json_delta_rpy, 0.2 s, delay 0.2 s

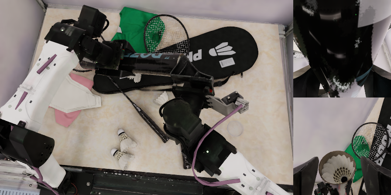R 368 -73 295, 94 -30 -14, -26 -42 -87, 70. L 415 97 188, 16 -48 -86, 97 -8 22, 62. Camera 154 23 771, 25 2 -97, 10 -99 0

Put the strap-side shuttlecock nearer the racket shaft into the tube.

{"right": {"position": {"x": 0.1, "y": 0.1, "z": -0.5}, "grip": 0.81}, "left": {"grip": 0.24}}
